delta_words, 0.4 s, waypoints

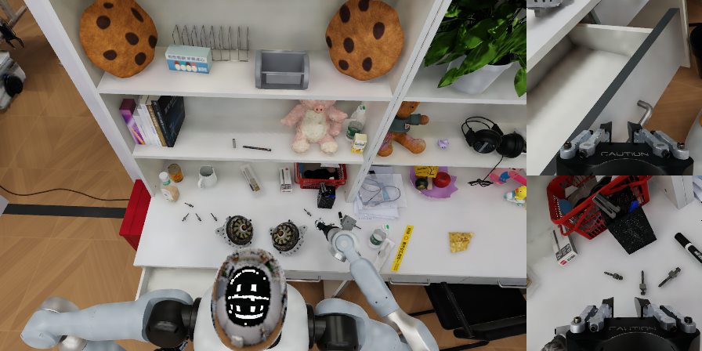R 257 1262 613, -15 76 64, 83 45 -34, 29. L -286 1415 215, 40 66 64, 55 38 -74, 22. Camera 1368, 1 82 57, 100 -1 0

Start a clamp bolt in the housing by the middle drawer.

R right 5 down 6 away 8 tipnear 4 tipright 4 open 1 L left 1 down 6 away 34 tipnear 1 open 1
